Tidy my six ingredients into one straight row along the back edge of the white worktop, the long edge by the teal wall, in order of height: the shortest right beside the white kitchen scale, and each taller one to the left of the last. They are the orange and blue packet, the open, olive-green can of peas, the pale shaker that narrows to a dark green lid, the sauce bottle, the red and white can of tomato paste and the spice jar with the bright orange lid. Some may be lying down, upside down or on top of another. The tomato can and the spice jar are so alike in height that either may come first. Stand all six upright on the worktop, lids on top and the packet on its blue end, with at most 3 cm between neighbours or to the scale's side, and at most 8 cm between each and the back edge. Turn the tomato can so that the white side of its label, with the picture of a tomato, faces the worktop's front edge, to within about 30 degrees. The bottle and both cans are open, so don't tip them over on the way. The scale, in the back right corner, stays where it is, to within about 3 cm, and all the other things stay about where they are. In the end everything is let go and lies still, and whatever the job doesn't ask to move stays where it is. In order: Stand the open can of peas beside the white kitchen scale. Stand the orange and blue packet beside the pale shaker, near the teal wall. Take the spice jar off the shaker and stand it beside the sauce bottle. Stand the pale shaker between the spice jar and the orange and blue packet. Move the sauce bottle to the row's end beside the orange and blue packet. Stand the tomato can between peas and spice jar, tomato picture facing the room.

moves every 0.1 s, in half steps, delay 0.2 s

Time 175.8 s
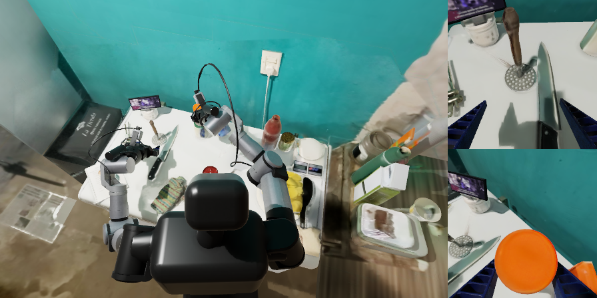C560 R467742446458557570585500552061e538706349 L407768414518560578597502476104e401749301

R496466500
R500484502
R500496502
R498496500
R498494500
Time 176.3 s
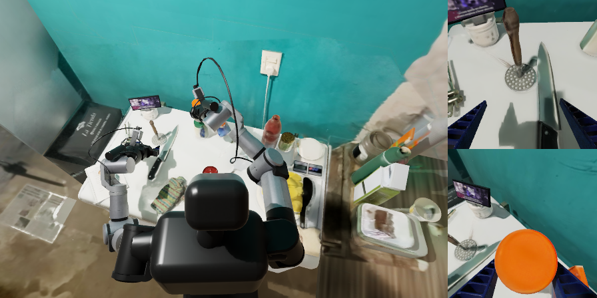C560 R467735446457557570585499552061e539703350 L407768414518560578597502476104e401749301

R496494500
R496494500
R498494500
R498494500
R496494500
R496494500
R498494500
R498494500
R511496487500506502490
R527500475500514502490
R552508450502526500490
R569512429502536498490
R574526417502538498490
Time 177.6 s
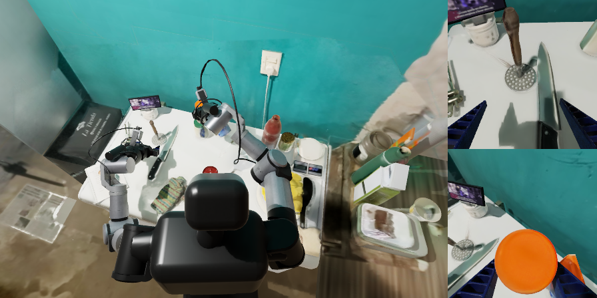C560 R474736441467557575592501540061e544707349 L407768414518560578597502476104e401749301

R576534417502540500490
R582544418500542500490
R583544422502542500490
R584546456502540500490
R586546490500540500490
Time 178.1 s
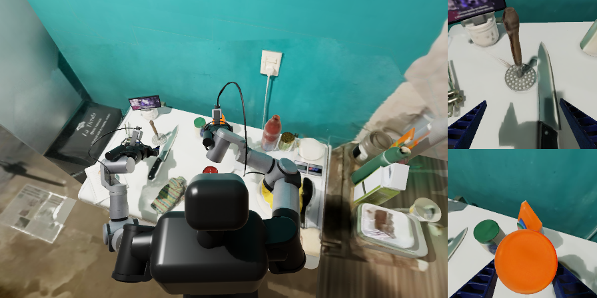C560 R497746421500557582600500500061e554718346 L407768414518560578597502476104e401749301

R595546528500544500490
R600550550500544500490
R603550560500544500490
R603548562500546500490
R595544558500544500490
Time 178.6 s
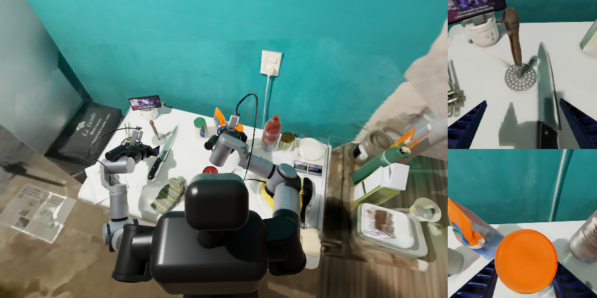C560 R522758428531557576593500462061e553722344 L407768414518560578597502476104e401749301

R590542554500540498490
R564540537500528498490
R539540522500516500490
R512532509
R504522504
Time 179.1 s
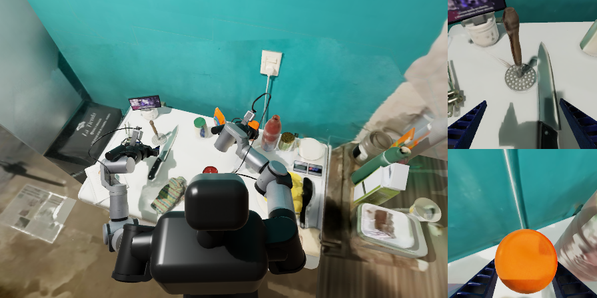C560 R540770439552557564578500437061e545721345 L407768414518560578597502476104e401749301

R498512502500500500514
R500504502500500500512
R498498502502500500510
R496498502
R496498500
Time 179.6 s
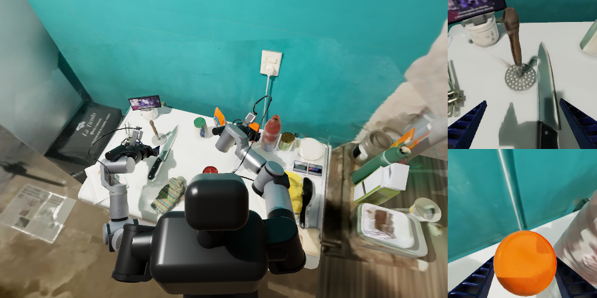C560 R541773440553557563577500436072e543721345 L407768414518560578597502476104e401749301

hold
hold
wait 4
R487486487
R477474473
R450456458500494500500
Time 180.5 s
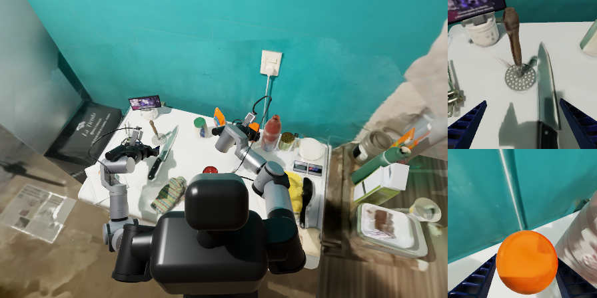C560 R540772438553557563577500436072e544721345 L407768414518560578597502476104e401749301

R434446447500490500500
R402454464500466502507
R385468485500448502507
R376478497500436502512
R366480504500430500508
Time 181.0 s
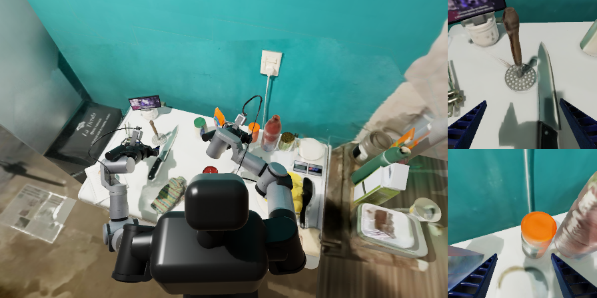C560 R521761429539557573588500453078e547722344 L407768414518560578597502476104e401749301

R368482506500430500512
R366482506500428502508
R376480507502432502511
R384480505502438502507
R416486506500456500507
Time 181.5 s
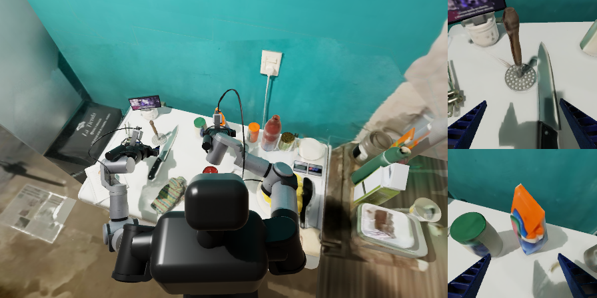C560 R486757430486557581599500517096e552721344 L407768414518560578597502476104e401749301

R446488506500472500500
R474494503500486500500
R490498502
hold
hold
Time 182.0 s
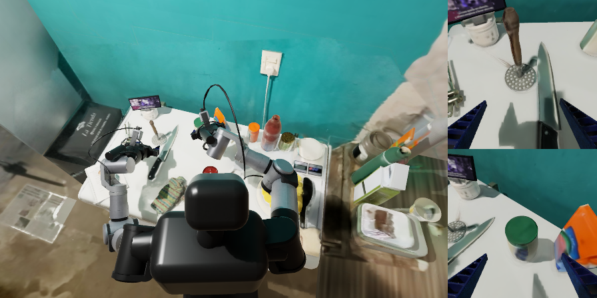C560 R474755431467557576592500540102e551718346 L407768414518560578597502476104e401749301

hold
hold
hold
hold
hold
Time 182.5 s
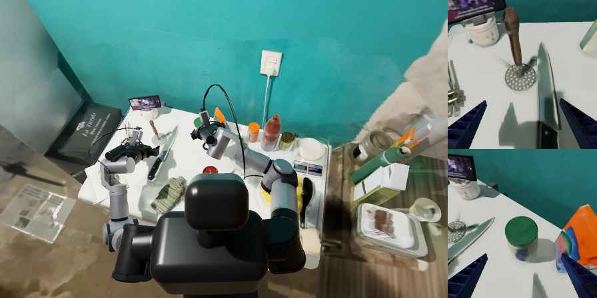C560 R474755431467557575592500540102e549718346 L407768414518560578597502476104e401749301

R493512514
R485526531
R478544551
R473554565
R480548557
R490536544
R497518524500502500460
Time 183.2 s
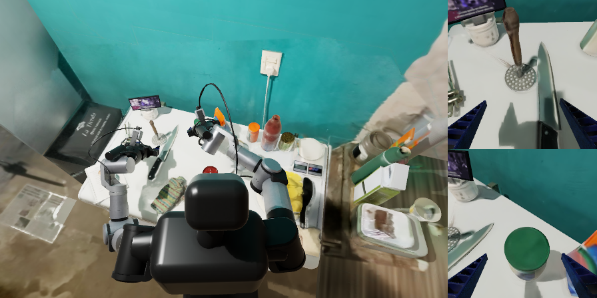C560 R467765442466557575591500541102e539717346 L407768414518560578597502476104e401749301

R502506508500502500460
R504500502500502500460
R502500502500500500460
R502500500500500500460
R502500500500500500460
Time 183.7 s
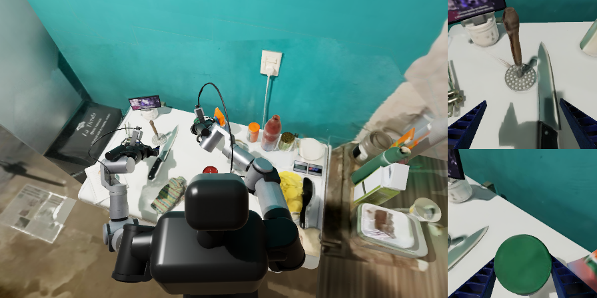C560 R466767445467557575592500540065e532716346 L407768414518560578597502476104e401749301

R502482500500500500460
R502464502
R498448504
R494446502e513468511
R496466502e510476510
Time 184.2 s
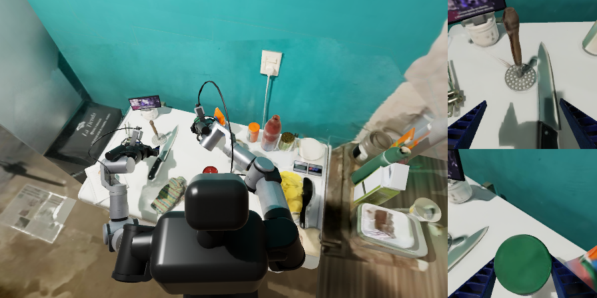C560 R467763445467557575592500540065e533714346 L407768414518560578597502476104e401749301

R500484504
hold
R500496502
R500496502
R500496500
R500496500
hold
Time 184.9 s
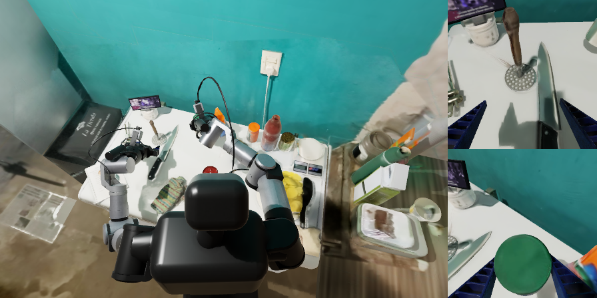C560 R466759445467557575592500540065e535711348 L407768414518560578597502476104e401749301

hold
hold
R507496484
R514494465500502500490
R527492435500504500490
R534490410500504500490
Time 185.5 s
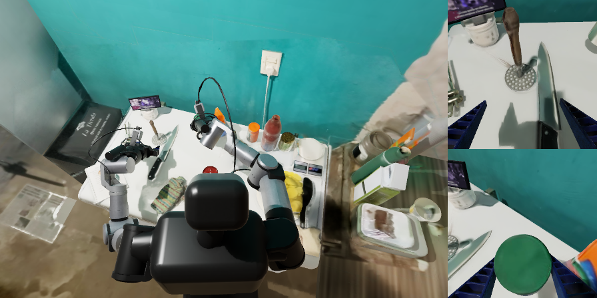C560 R469758442468557576592500539065e541713347 L407768414518560578597502476104e401749301

R558490413500506500490
R575490427502508502490
R600492452502512500490
R606494463500512500490
R612494495500514500490
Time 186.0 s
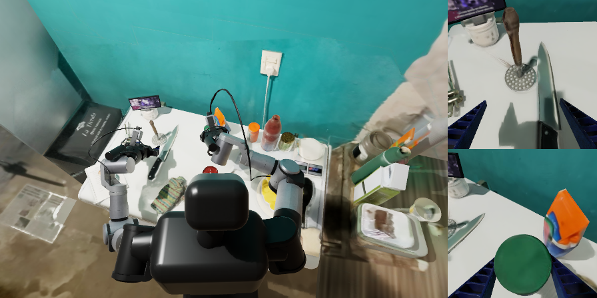C560 R487756424475557578595500530065e561717344 L407768414518560578597502476104e401749301

R611498517500512502490e567510467
R590506550500510502490e539510478
R571514575500508502490
R552520592
R544524596
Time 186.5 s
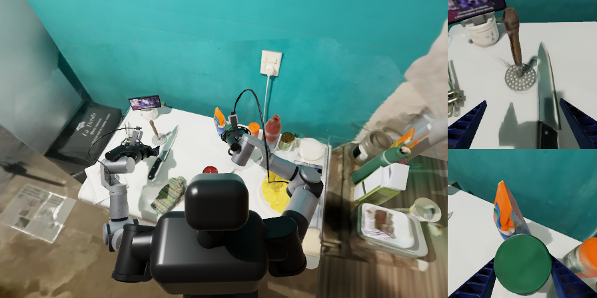C560 R510757429482557580597500522065e575719339 L407768414518560578597502476104e401749301

R523530565
R516536535
R505534514
R502528504
R500514500500500500514
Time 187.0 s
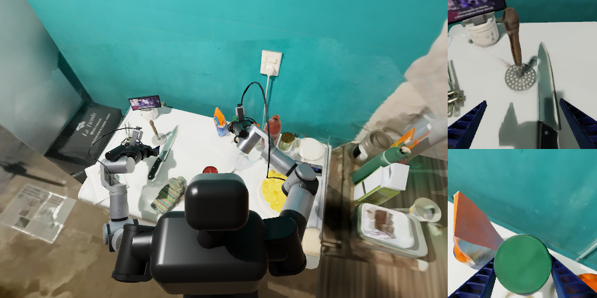C560 R517765446483557581598500521065e571719341 L407768414518560578597502476104e401749301

R498506500500500500511
R500502502500502500510
hold
hold
hold
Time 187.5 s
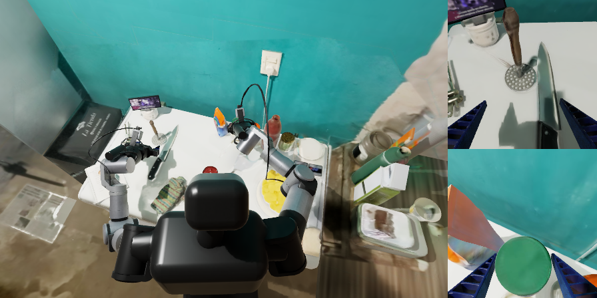C560 R517767446483556581598500520075e571720340 L407768414518560578597502476104e401749301

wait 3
R505488478
R510472456
R508452420
R503438392
R490454370504500500500
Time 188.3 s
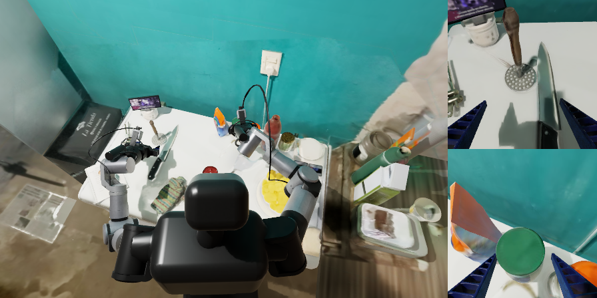C560 R520762437485557581598500518075e576720337 L407768414518560578597502476104e401749301

R480474363506504502500e532532459
R497488384508510502506e520540461
R520482415512516503506
R568474459518528501512
R606470489522538499510
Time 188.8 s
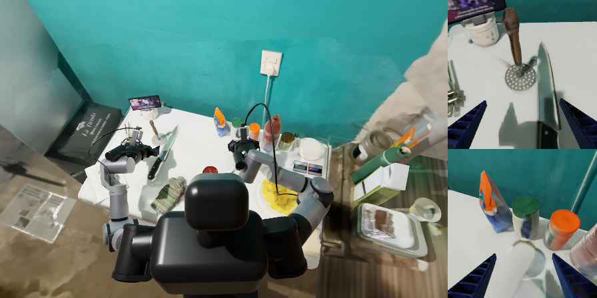C560 R522754409493551586600500508081e586723328 L407768414518560578597502476104e401749301

R626466506524542497514
R625466511526542497510e517518467
R596474508520532495509e507520476
R566488503510524498505
R530492503506512500500
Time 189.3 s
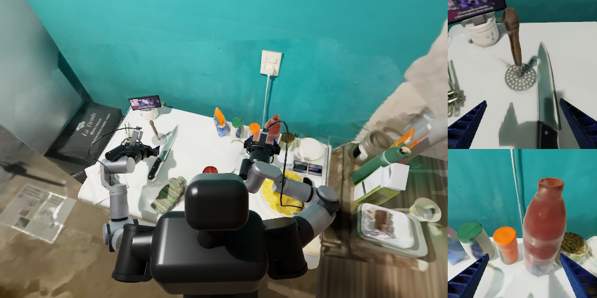C560 R551746410526532591596500473100e591726321 L407768414518560578597502476104e401749301

R508498502
hold
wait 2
R505508520
R514514539
R525522561
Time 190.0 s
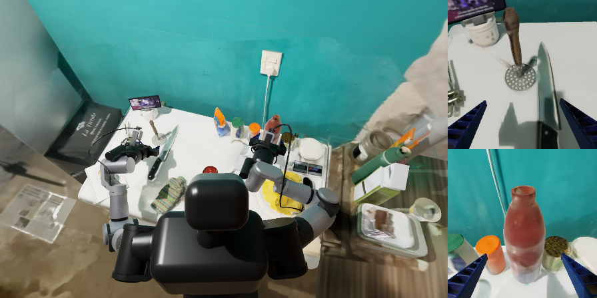C560 R555746411530530591595500469102e591728321 L407768414518560578597502476104e401749301

R531524577
R529522567
R522518551
R509510528500500500460
R502502508498500500460
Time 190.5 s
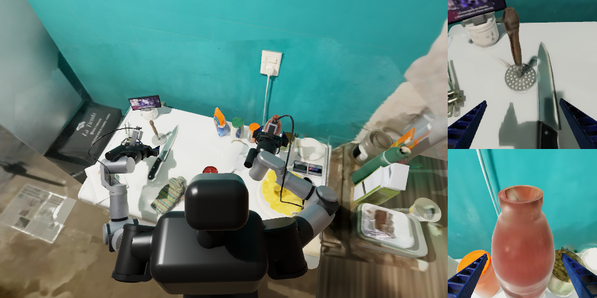C560 R561751427530530591595500468102e590727322 L407768414518560578597502476104e401749301

R496500500500498500460
R498500500500500500460e498508496
R498482500500500500460
R500462500500500500460
R498448502
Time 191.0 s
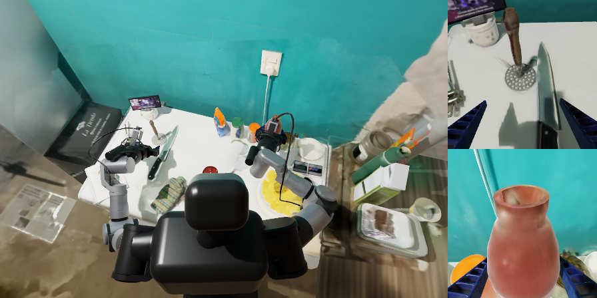C560 R562752428530531590595500468084e590727323 L407768414518560578597502476104e401749301

R496432506506498500490
R496446508506498502490
R498466506506500500490
R498480504
R494480506
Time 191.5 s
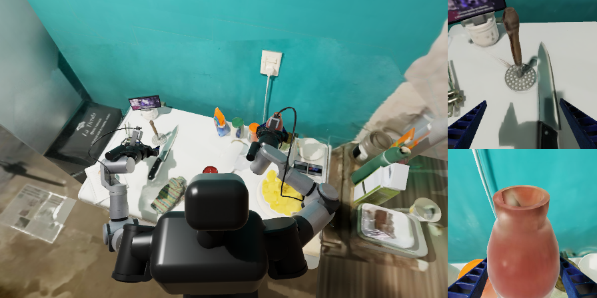C560 R562746427531532589595499468084e590724324 L407768414518560578597502476104e401749301

R494478506
R496478506
R498478506
R498478506
R498478506
R498484504
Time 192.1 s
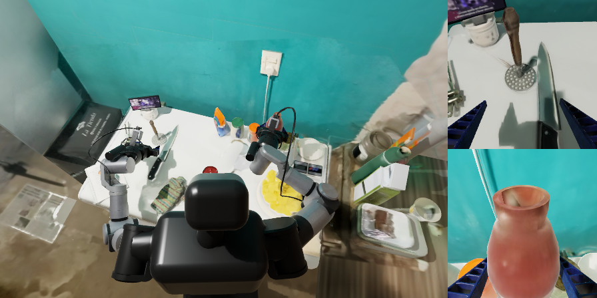C560 R562745427531532590595499468084e590724324 L407768414518560578597502476104e401749301

R498490504
R498494502
R500494502
R500496502
R500496502
R500496502
R500496502
R500496502
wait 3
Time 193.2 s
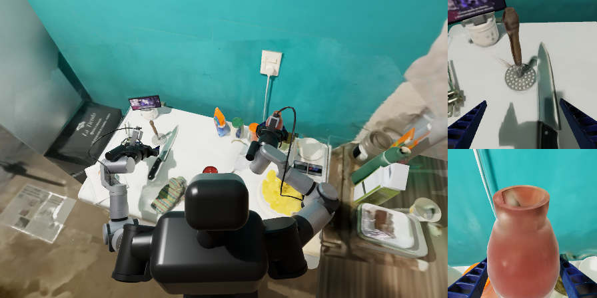C560 R561743428530531590595499468084e590724324 L407768414518560578597502476104e401749301

hold
R493496480500498500490
R484494461500496500490
R459496434500490502490
R440496419500486502490
R407496424498478500490
R385496437498472500490
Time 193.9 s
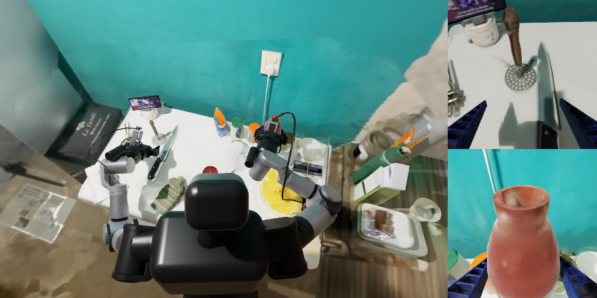C560 R555741417526530592596500473084e591725323 L407768414518560578597502476104e401749301

R369498474500470502490e455534518
R368500502500472502490e439534531
R371502524500476502490
R373500534500476500490
R374500538498476500490
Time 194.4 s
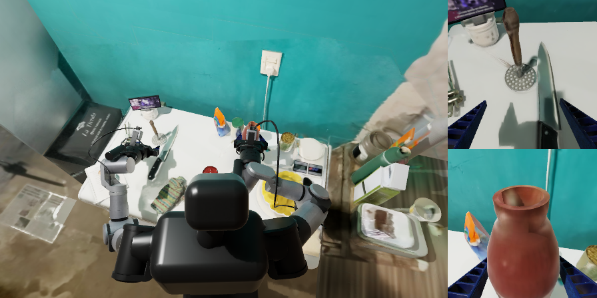C560 R527740411505530595600500494084e583730326 L407768414518560578597502476104e401749301

R373502536498476500490
R371504536498478500490e421506529
R371504536498478500490e419506526
R374504538498478502490
R378500539500476500490
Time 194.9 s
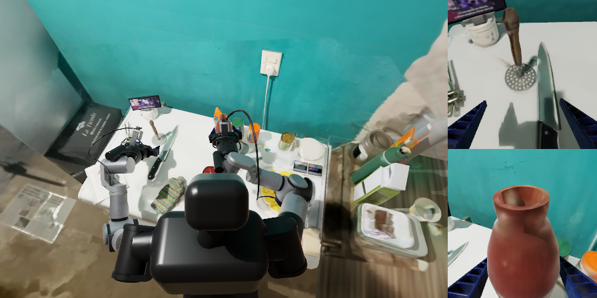C560 R492740422484530594598500517084e563730337 L407768414518560578597502476104e401749301

R386506557500476500490
R397508575498476500490
R440512593498480498490
R471512603500484500490
R513518610500490500490
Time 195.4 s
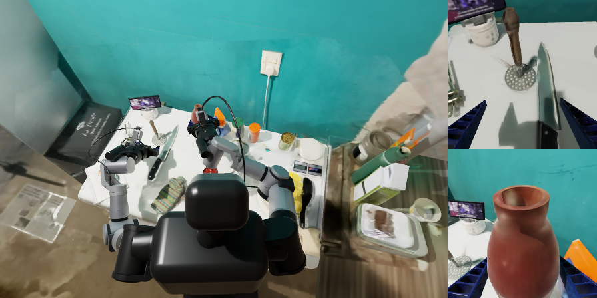C560 R465740438463530588592500539084e547723343 L407768414518560578597502476104e401749301

R533522605498494500490
R533532571
R520538539
R498540508
R494528500
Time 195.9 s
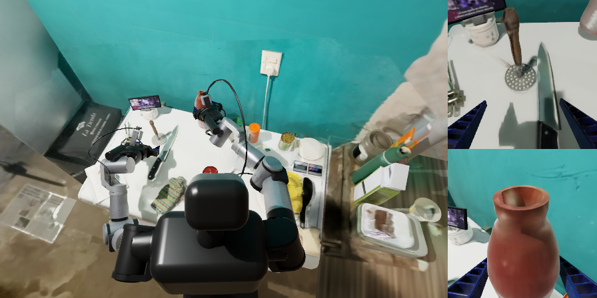C560 R472747460460530586591499542084e540715347 L407768414518560578597502476104e401749301

R492518496498498502520
R490512494498498502520
R492506494498498502517
R500518492
R500520492
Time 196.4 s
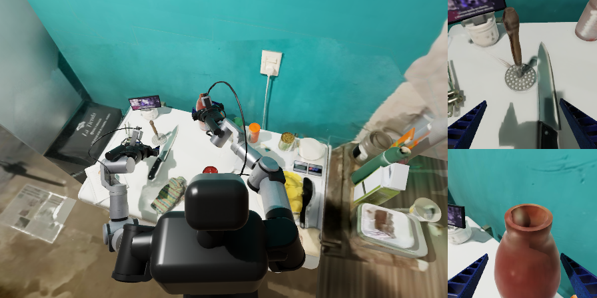C560 R471748461459529586590499543102e537715347 L407768414518560578597502476104e401749301

R500522494
R500522494
R500520494
R498520492
R498520492
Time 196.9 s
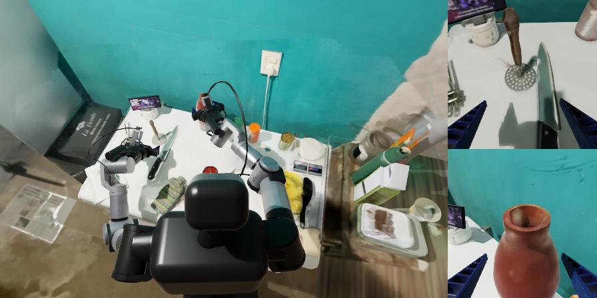C560 R471748461459529586590499543102e537715347 L407768414518560578597502476104e401749301

R498520492
R498520492
R498520492
R498516494
R498508496
R500506498
R500504498
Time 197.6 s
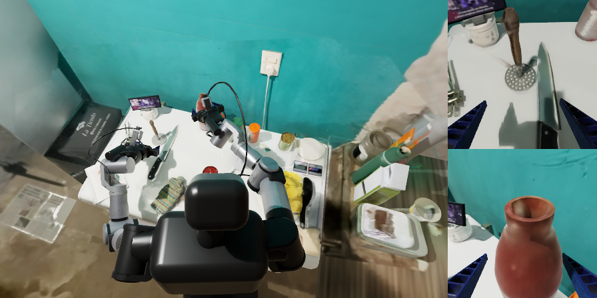C560 R471749460459530586590500543102e537716346 L407768414518560578597502476104e401749301

R500504498
R500504500
R502506500
R502504500
hold
hold
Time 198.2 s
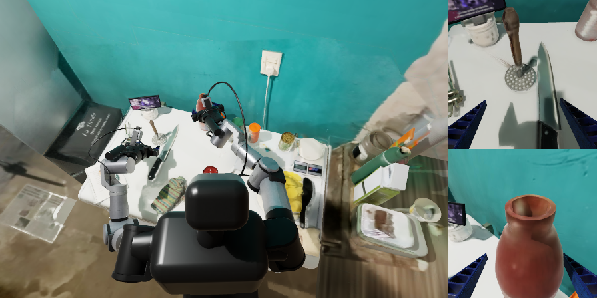C560 R471750460459530586590500543102e541717346 L407768414518560578597502476104e401749301

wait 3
R511494477
R522486455
R534476414494506498500
R537470382488510497500
R521480375476524493500
R506494418478522493500
R496496410470528491500
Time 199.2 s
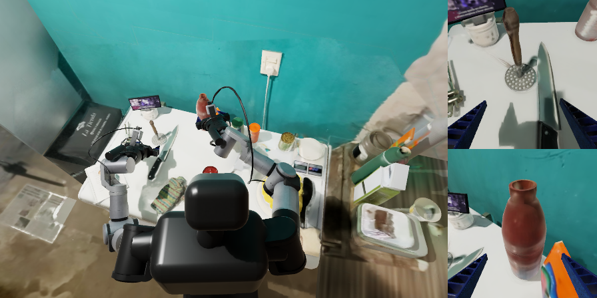C560 R481748439472542586595500531102e551721344 L407768414518560578597502476104e401749301

R509516391456550492500e408486508
R482516373456558496500e376476505
R487526378456564502500
R491528380456566506500
R490526372464568510500
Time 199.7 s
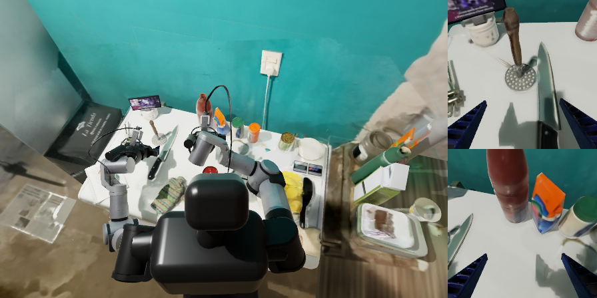C560 R480751413504569572600501493102e536716345 L407768414518560578597502476104e401749301

R506512374476574503500e458368512
R506510368484574503500e456396498
R504506372492574502500e460426490
R500506408496550502500
R499504440498530502500
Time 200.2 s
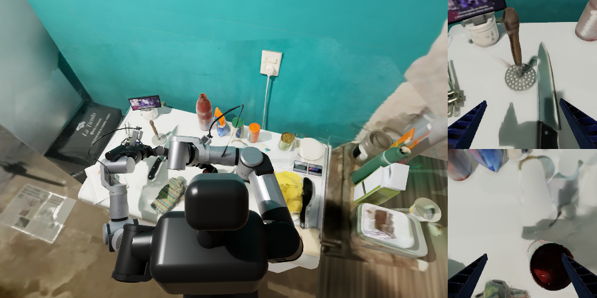C560 R478758375534587535571500430102e522694347 L407768414518560578597502476104e401749301

R501502470498516502500
R498498492
hold
hold
R508516502
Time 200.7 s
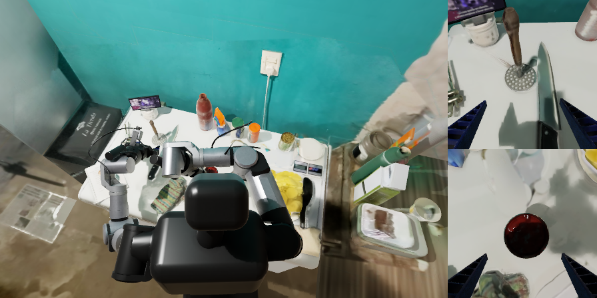C560 R478759368538588529561500421102e519691346 L407768414518560578597502476104e401749301

R518532503
R529554513
R531568519e524506509
R527560517e516494505
R523540517
R510520510502500500460
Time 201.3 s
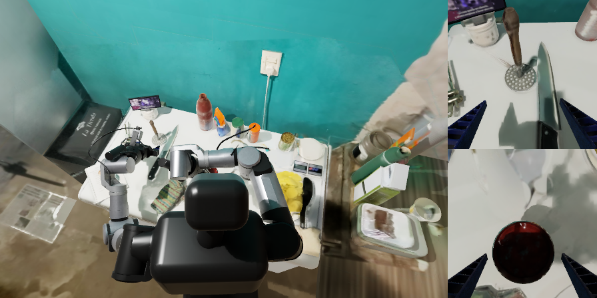C560 R484771371538588528561500421102e523694347 L407768414518560578597502476104e401749301

R504508502500500500460
R500502500500500500460e494478498
R500502500500500500460e494478498
R500484502500500500460
R500464502500500500460
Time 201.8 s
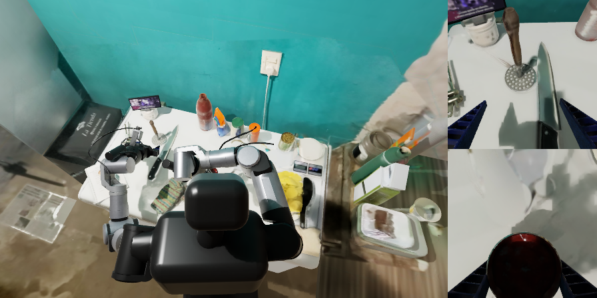C560 R485774372538588529561500421074e524691347 L407768414518560578597502476104e401749301

R500452504
R498454502e500450496
R498472502e498460496
R500486508
R502498504
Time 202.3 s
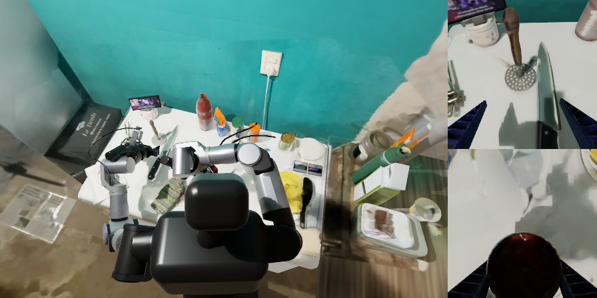C560 R485766371538588528561499421074e524685347 L407768414518560578597502476104e401749301

R500498504
R500498502
R500498502
R500498504
R500498504
R500496504
R500496504
R498498502
R498498502
R498498502
R519496511502488500490
R537494520502478500490
R574494535500460500490
R596496544500444500490
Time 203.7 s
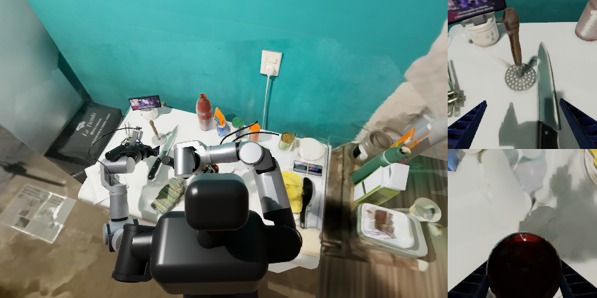C560 R489765374536588532567500426074e532682347 L407768414518560578597502476104e401749301

R618494549500438500490
R618496545498432500490
R622494549500432500490
R620496547500434500490
R616496547500438500490
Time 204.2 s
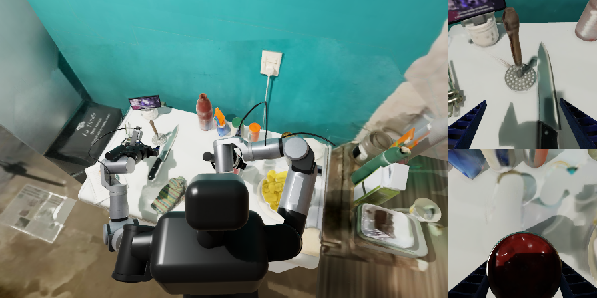C560 R517763387511588546597500476074e566677345 L407768414518560578597502476104e401749301

R571496527500464502490e584508448
R565496527500470502490e566512451
R543494524502470502490
R564494543502472502490
R538496538500468502490
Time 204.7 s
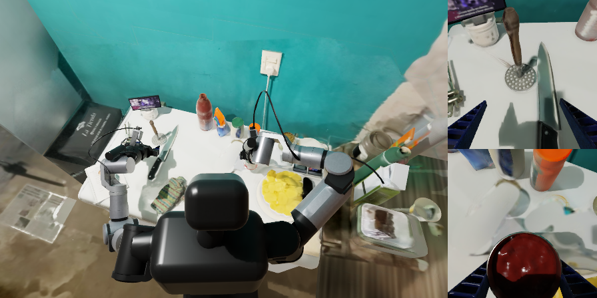C560 R538763395493588547599499516074e592677331 L407768414518560578597502476104e401749301

R560494555502472502490
R546496546502470502490
R555496570504472502490
R535498559502478502490
R541500574502480502490
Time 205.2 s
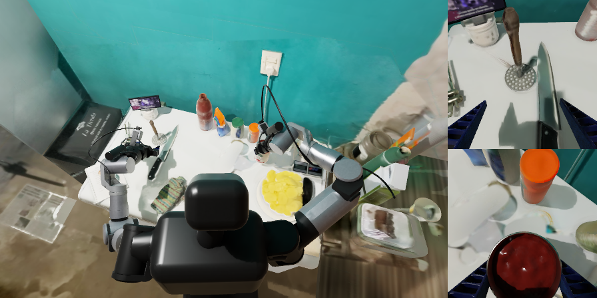C560 R549763405478589541588500548074e596680328 L407768414518560578597502476104e401749301

R529500559502478502490
R536508585504488502490
R532516599502490500490
R525512575502498502490
R522518547e451540532
